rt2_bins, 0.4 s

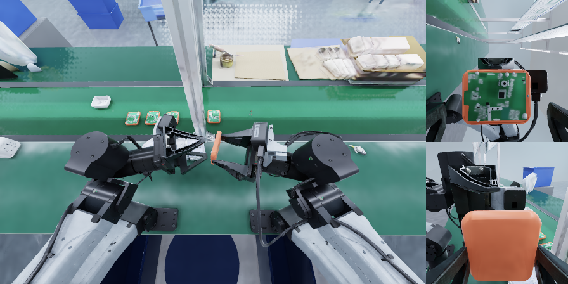R 167 -16 262, 23 97 0, 97 -23 0, 61. L 167 33 261, 21 -98 0, 1 0 100, 97. Camera 52 -1 554, 42 1 -91, 2 -100 -1

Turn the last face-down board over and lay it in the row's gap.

0 128 128 128 128 128 128 132 128 110 128 130 128 120 0
